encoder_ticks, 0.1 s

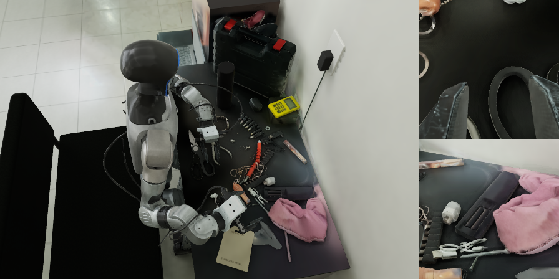R joints 8 -24 -57 -35 19 53 67, 226 -285 165, 89 35 -30, 35 -94 -6, 82. L joints -27 36 -45 -42 -21 57 -32, 162 -61 57, 3 -82 -57, -100 -4 1, 29. Camera 55 -587 1056, 9 51 -85, 98 -18 0
2140,1770,1401,1653,2270,2648,2814,82,1737,2454,1538,1571,1806,2693,1687,29

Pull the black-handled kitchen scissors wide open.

2140,1770,1401,1653,2270,2648,2814,82,1746,2430,1493,1637,1845,2636,1698,28
